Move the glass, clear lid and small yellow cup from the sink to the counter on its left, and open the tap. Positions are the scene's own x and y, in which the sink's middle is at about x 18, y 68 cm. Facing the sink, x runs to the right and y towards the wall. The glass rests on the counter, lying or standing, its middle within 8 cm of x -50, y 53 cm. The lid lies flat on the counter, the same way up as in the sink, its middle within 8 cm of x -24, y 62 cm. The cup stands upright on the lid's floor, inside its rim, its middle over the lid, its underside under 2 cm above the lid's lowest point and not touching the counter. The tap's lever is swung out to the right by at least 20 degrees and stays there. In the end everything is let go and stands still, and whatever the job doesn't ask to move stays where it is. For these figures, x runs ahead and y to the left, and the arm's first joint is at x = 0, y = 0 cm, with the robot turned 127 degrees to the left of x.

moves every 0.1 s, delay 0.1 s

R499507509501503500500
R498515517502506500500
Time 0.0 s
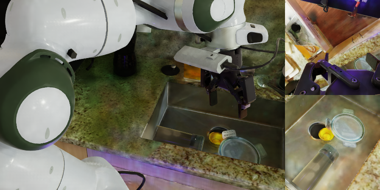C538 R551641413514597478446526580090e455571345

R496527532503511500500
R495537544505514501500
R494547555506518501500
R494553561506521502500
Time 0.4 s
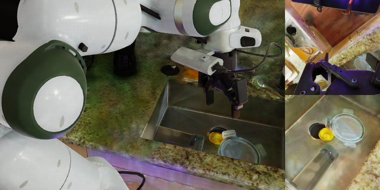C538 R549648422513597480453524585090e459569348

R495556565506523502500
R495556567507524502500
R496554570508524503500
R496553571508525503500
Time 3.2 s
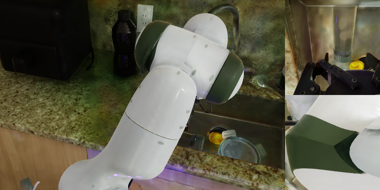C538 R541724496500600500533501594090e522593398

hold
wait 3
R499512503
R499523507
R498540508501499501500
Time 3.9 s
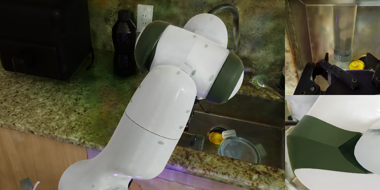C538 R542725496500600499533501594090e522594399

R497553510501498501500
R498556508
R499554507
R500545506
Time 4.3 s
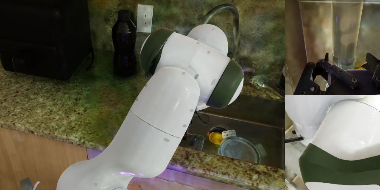C538 R541738497500600500532500595090e524601404

R501536506
R501527505
R501521504
R501516502
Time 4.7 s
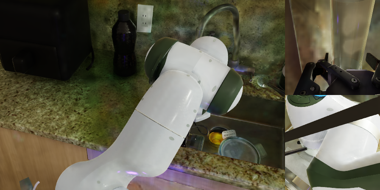C538 R541750497499600500531501595090e526609408

R500514501
R500511501
R500510501
R500506501
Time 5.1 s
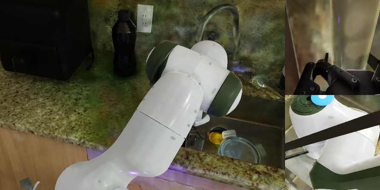C538 R541754497499600500531501595090e527611409

R500503501
hold
hold
hold
R500501501500501500460
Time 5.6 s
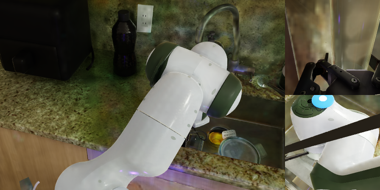C538 R541755497499600500531500595090e527612410

R500501501500500500460
R500501501500500500460
R500501500500500500460
R500501500500500500460
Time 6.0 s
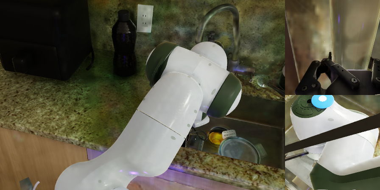C538 R541755497499600500532500595075e527612410

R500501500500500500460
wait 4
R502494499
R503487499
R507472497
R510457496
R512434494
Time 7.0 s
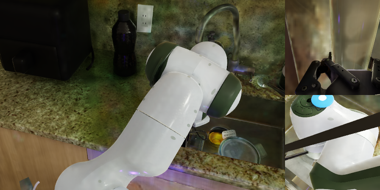C538 R541755498500600500532500595075e526611409

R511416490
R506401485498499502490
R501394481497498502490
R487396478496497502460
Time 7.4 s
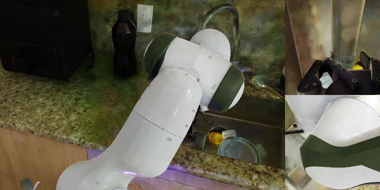C538 R547735501501600503534497594062e525602404

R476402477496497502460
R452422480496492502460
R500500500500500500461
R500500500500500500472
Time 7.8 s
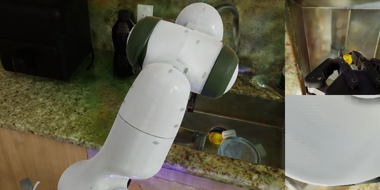C538 R543708503502600503533496594023e518589396

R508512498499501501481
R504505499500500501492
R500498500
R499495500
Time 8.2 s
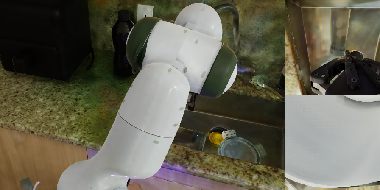C538 R544711503502600503534496594000e518590397

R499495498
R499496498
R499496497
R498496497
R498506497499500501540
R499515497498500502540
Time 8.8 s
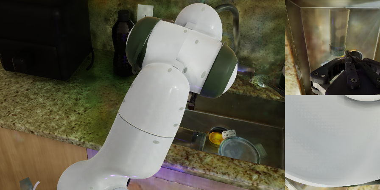C538 R544711503503600504534496594002e518590397

R499526497497501503540
R499535497496501503540
R500537499497502503540
R501534502497502502540
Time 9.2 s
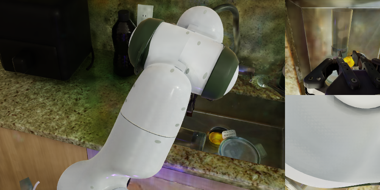C538 R544716502500600502534498594037e519592398

R502528504499502501540
R502522506500502501538
R503515505500502500528
R503510505500502500519
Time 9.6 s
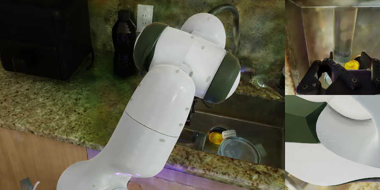C538 R543723501498600500535501594075e521595401

R503507505500501499509
R502506504
R502506504
R502506503
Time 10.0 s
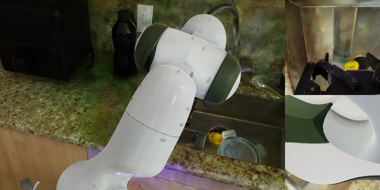C538 R543723502498600500534501594089e521596401

R502506503
R501505502
R501503502
hold
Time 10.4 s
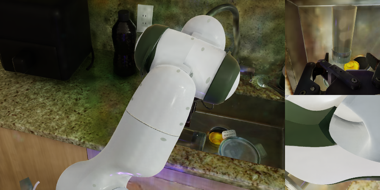C538 R544725502499600500535501594089e521597402

hold
hold
hold
hold
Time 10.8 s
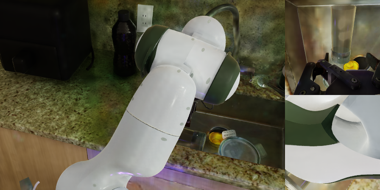C538 R544725503499600500535500593089e522598403

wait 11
R499510500
R498522502500501500500
R497538502
R495552502
R496557502
R498555503
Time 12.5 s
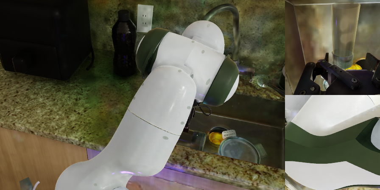C538 R543734502499600499536501593089e522601405

R501546505
R503538507
R503529508
R502524507
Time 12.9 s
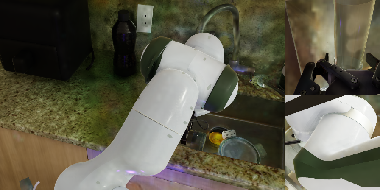C538 R542747501499600499536501593089e524609410

R502520506
R501518505
R502516504
R502514504
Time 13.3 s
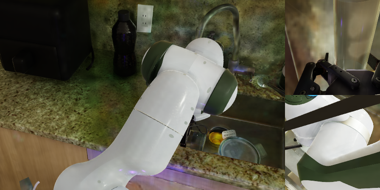C538 R542752501499600499536501593089e524612411

R502511504
R502508504
R502506505
R502505505
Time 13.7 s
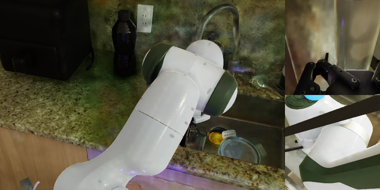C538 R542754501499600499536501593089e525613412

R502505505
R501506504
R501505504
R501504503
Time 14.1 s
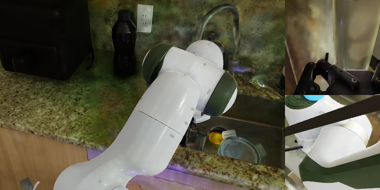C538 R542755501499600500536501593089e525614412

R501502502
hold
hold
hold
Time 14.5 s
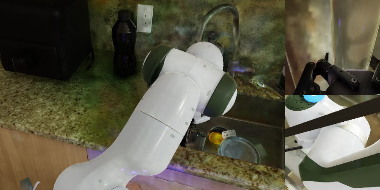C538 R543756502499600500536500593089e525615413

hold
hold
R499499499499501500460
R499499499499501500460
R499499499499501500460
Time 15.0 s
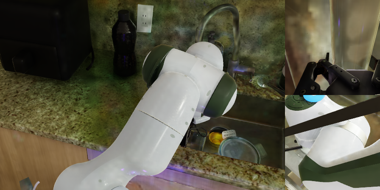C538 R543756502499600500537500593081e525615413

R500499498499500500460
R500500498499500500460
R500500498499500500460
hold
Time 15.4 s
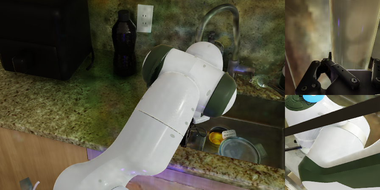C538 R542756502499600500537500593075e525615413

R500500498
hold
R500500498
R500500498
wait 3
R502493498
R505486497
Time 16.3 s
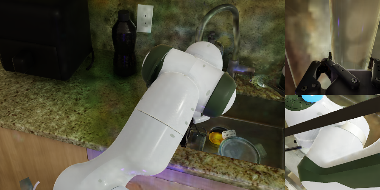C538 R542756502499600499537501593075e525615413

R509471496
R513456496
R515434495
R514417494
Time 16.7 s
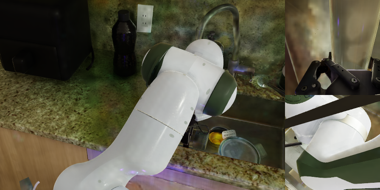C538 R546751501501600498538502592075e524612411

R509404492502498502490
R504398490502498502490
R492398489502497502490
R481400490501496502490
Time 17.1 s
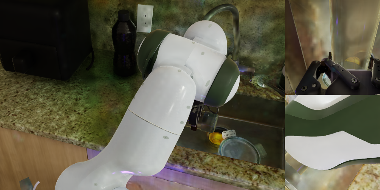C538 R551727502501600498540501592075e522600404

R456419493501491502490
R436436496501487502490
R418462499502483502490
R410480500501482502490
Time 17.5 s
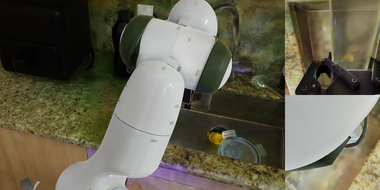C538 R539703503500600498534501594075e514588397

R408492501501481501490
R410495503502482501490
R412495506502482501490
R415493508503483500490
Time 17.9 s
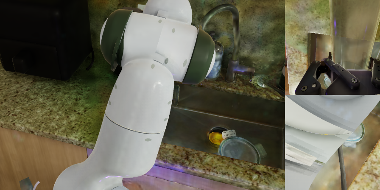C538 R510702504499600497516504599075e505584397

R416493510504483500490
R417493511504483500490
R417494513504483499490
R416495515504484500490
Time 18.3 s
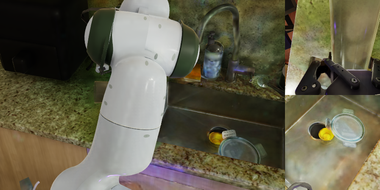C538 R483701506499600497499503600075e498584400

R414497517503484500490
R413497520503484501490
R413498522502484501490
R413498523502484502490
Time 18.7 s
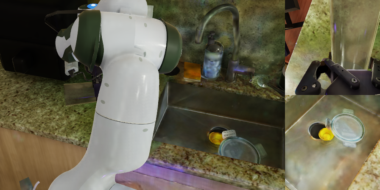C538 R456701508501600498482502598075e491587405

R415499524501484502490
R416500525501485502490
R424505524501488502490
R432510524501492502490
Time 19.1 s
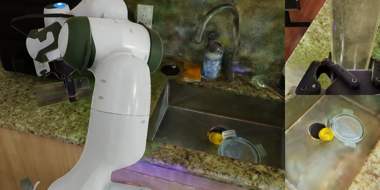C538 R430702510501600498466502594075e483593412

R446515523501496502490
R457518523502498502490
R469519522
R475519520
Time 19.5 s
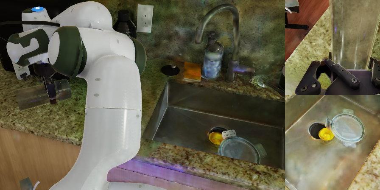C538 R413707513501600498460502592075e475602418

R481516518
R485514517
R488511516
R490509515
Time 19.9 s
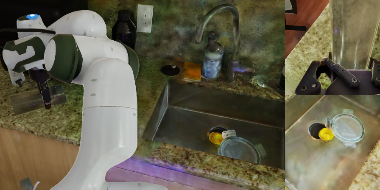C538 R407714514501600497460503592075e471608422

R492507515
R492505514502501502490
R493504514503501502490
R494503513503500502490
